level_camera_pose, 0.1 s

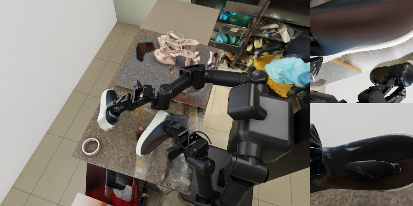R -252 946 512, -85 51 -12, 52 83 -21, 14. L 48 947 433, -56 49 66, -21 -86 46, 23. Camera 1101, 0 86 51, 100 0 0
R437736378415551488552583479014 L512737358444549566479414546023

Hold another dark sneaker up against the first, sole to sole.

R437735378414550488552583479000 L512736358443549566479414546000
